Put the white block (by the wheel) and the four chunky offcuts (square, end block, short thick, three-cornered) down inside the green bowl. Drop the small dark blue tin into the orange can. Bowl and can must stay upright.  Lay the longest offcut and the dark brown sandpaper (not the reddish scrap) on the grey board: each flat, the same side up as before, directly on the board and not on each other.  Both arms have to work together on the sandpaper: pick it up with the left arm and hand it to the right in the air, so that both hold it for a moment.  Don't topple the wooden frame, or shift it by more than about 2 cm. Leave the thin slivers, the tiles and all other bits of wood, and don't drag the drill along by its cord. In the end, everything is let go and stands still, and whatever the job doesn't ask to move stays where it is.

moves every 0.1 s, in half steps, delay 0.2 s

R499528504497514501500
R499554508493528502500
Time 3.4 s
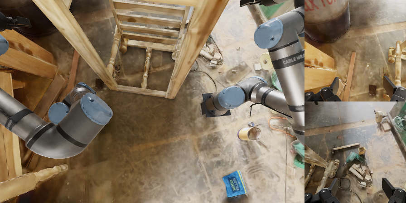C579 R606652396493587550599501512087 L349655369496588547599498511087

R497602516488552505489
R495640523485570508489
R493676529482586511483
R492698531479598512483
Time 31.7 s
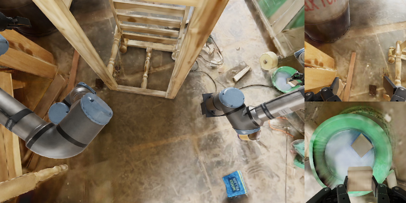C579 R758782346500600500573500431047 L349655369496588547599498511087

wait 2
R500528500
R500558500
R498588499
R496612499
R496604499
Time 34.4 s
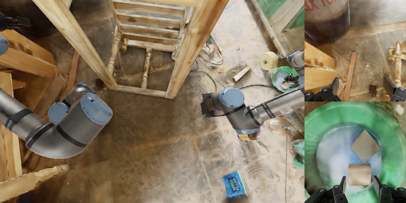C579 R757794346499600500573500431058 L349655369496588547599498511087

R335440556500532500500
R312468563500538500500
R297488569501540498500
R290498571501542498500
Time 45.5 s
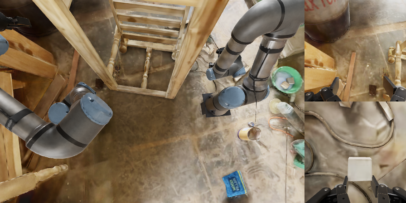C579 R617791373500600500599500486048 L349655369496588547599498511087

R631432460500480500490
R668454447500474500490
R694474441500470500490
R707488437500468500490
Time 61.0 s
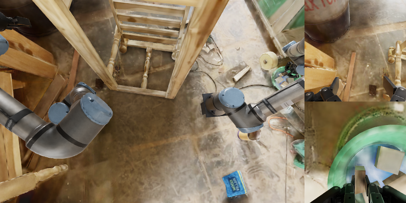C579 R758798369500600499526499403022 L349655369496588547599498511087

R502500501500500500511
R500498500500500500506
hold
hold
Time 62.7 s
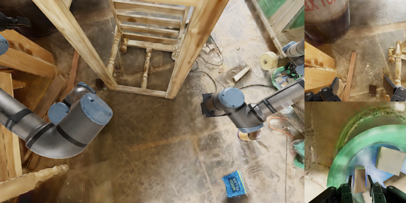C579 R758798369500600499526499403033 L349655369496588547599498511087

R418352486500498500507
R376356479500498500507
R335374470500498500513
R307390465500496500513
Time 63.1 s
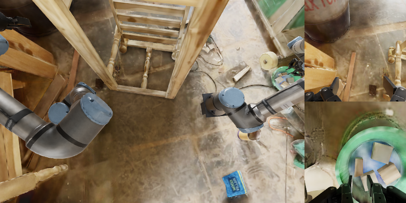C579 R754783368500600499526499403033 L349655369496588547599498511087

R290406468500496500513
R282416472500496500511
R275432488500496500511
R270444502500496500509
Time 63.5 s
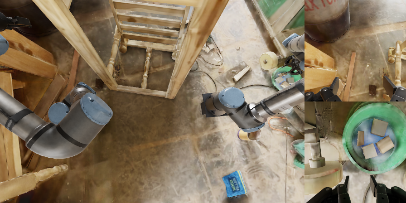C579 R732769365500600499528499404045 L349655369496588547599498511087

R270464529503496499507
R272480548503496499507
R280502576
R288518596500496500500
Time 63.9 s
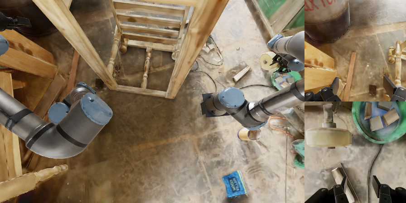C579 R709762365500600499529499404055 L349655369496588547599498511087

R297534615
R303544628500496500500
R309550636
R312556639500496500500
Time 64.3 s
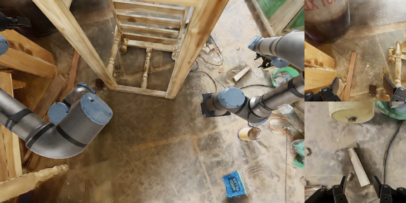C579 R680762376500600500531500405057 L349655369496588547599498511087

R314558642
R314560642500494500500
R314560646
R314560646
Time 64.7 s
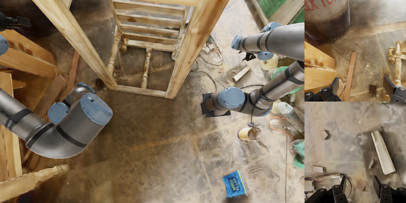C579 R657769393500600500532500405057 L349655369496588547599498511087

R314560646500496500500
R314560646500496500500
R317560643
R323558638500496500500
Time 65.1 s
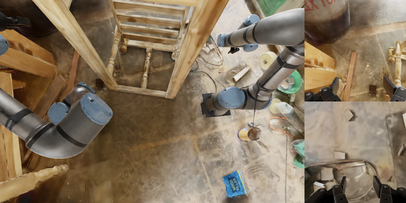C579 R638774408500600500534500406057 L349655369496588547599498511087

R346550619
R371544601
R411532568
R444522543
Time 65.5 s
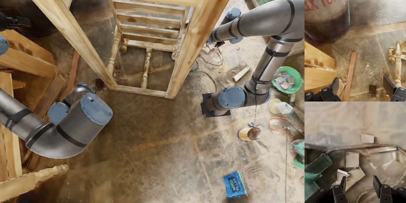C579 R615782427500600500535500406057 L349655369496588547599498511087

R469514524
R486508512
R492506504
R497504501
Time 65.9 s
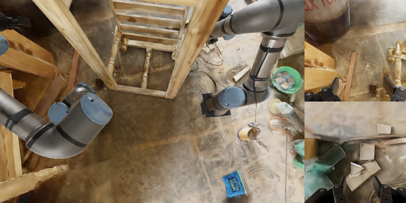C579 R606784434500600500536500407057 L349655369496588547599498511087

hold
hold
hold
hold
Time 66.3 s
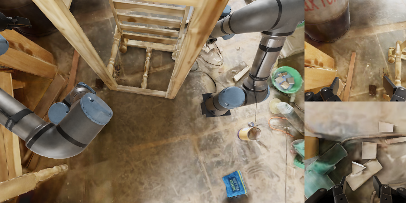C579 R605785434500600500536500407057 L349655369496588547599498511087

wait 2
R503522499
R503544499
R502566501
R502582501
R500580500
R499572502
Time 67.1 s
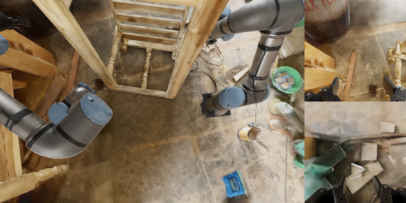C579 R606789434500600500536500407057 L349655369496588547599498511087

R499558502
R499546502
R499532502
R499520504
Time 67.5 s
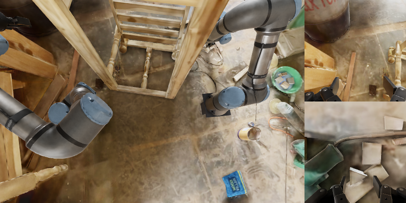C579 R606798434500600500536500407057 L349655369496588547599498511087

R499512504500500500460
R499506504500500500460
R499504504500500500460
hold
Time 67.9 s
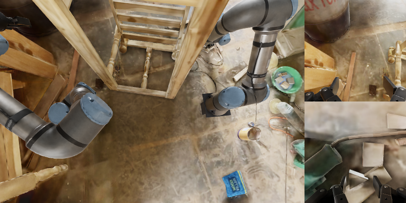C579 R606801434500600500536500407057 L349655369496588547599498511087

R499502502500500500460
R499500502500500500462
R499500502500500500462
R500500500500500500462
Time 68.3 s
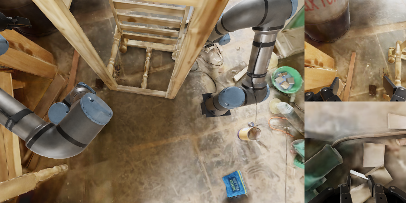C579 R606801434500600500536500407038 L349655369496588547599498511087

R500472500
R500442500
R510396495500502500490
R520358490500504500490
R557350468500514500490
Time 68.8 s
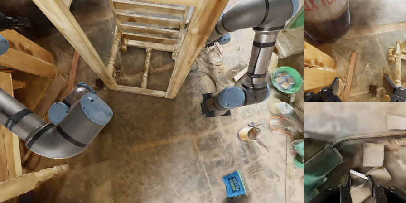C579 R606799434500600500536499407038 L349655369496588547599498511087

R592350450500522500490
R630374429500532500490
R659396412500540500490
R676414403500544500490
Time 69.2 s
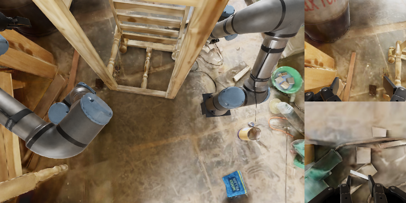C579 R612782431500600500531499405038 L349655369496588547599498511087

R687424396500548500490
R692430394500550500490
R694434392500550500490
R694434392500550500490
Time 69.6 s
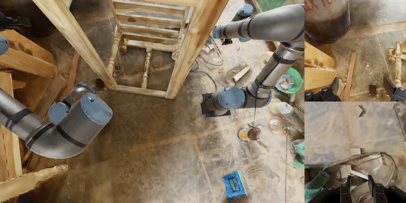C579 R629772422500600499517499401038 L349655369496588547599498511087

R695436391500550500490
R697436391500550500490
R697438391500550500490
R700444394502550501490
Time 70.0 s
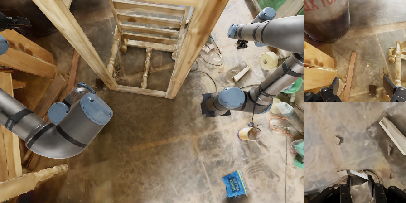C579 R656763408500600499494499400038 L349655369496588547599498511087

R701450397502550501490
R705462398502550501490
R706472401500550500490
R708488403500550500490
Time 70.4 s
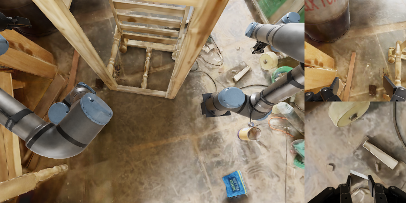C579 R680757396500600499473499404038 L349655369496588547599498511087

R709504406500550500490
R710520410500550500490
R710534414500550500490
R710552421500550500490
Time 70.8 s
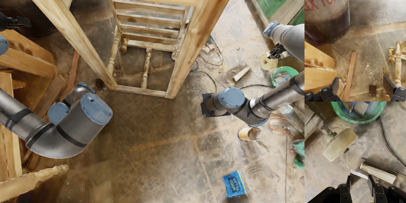C579 R705755385500600500453500411038 L349655369496588547599498511087

R709566425500550500490
R705584430500548500490
R702596435500548500490
R690606444500544500490
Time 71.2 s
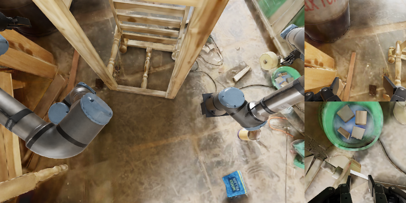C579 R730760375500600500436500423038 L349655369496588547599498511087

R680612449500542500490
R651602461500534500490
R626590467500528500490
R585564479500520500490
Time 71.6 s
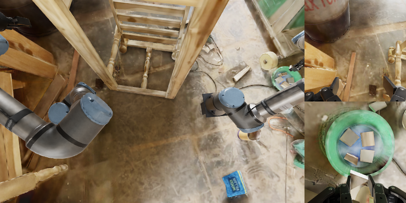C579 R750771369500600500424500435038 L349655369496588547599498511087

R553540486500512500490
R528522492500508500490
R514510496
R505504497
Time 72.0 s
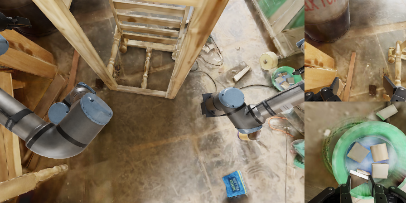C579 R765781365500600500418500443038 L349655369496588547599498511087

hold
hold
hold
hold
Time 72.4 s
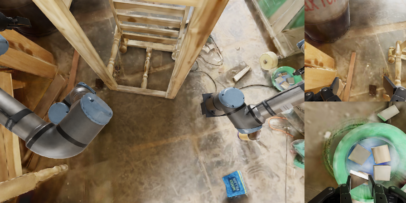C579 R766782365500600500417500445038 L349655369496588547599498511087

R503524503
R507548504
R509568505
R509580505500498500490
R506574502
R504564501
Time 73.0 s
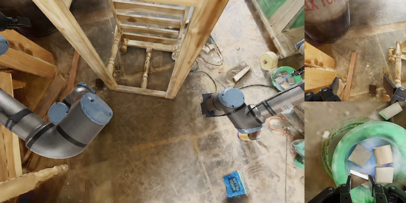C579 R767786365500600500417500445038 L349655369496588547599498511087

R502544501
R502528501
R502516501500498500514
R502508501500498500511
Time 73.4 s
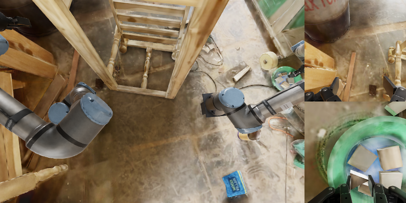C579 R767794365499600500417499445038 L349655369496588547599498511087

R502502501500498500511
R500500500500500500511
R500498500500500500509
hold
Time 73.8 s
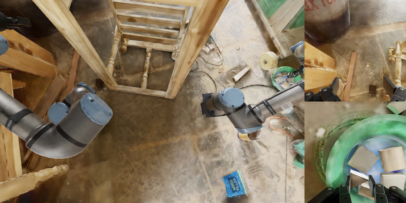C579 R767796365499600500417499444044 L349655369496588547599498511087

hold
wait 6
R500466500
R500436500
R484394491498504499500
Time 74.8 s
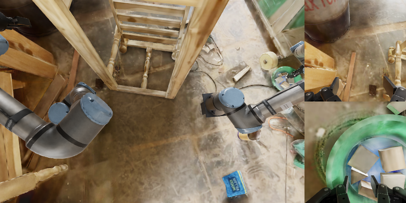C579 R767796365499600500417499444048 L349655369496588547599498511087

R468362481497508497500
R422366456493520496500
R380380436487530494500
R342406416483538493500
